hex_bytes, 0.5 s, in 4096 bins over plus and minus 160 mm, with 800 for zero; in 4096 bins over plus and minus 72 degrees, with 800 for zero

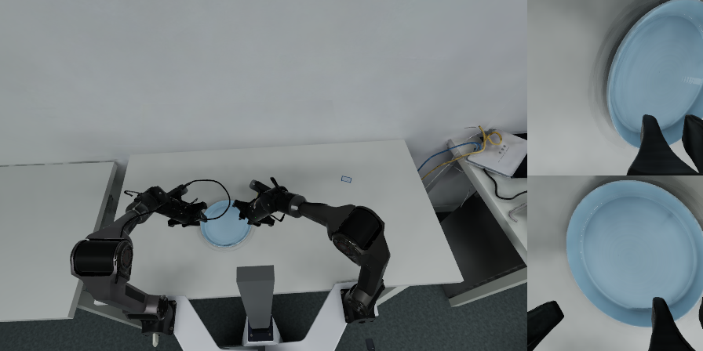R -77 898 426, -43 89 15, 84 46 -29, 25. L -229 905 427, 43 89 13, 86 -45 24, 25. Camera 998, -2 83 55, 100 2 0

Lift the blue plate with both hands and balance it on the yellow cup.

7CEA12A7480A7FE806C53803615A0A800800800C3A
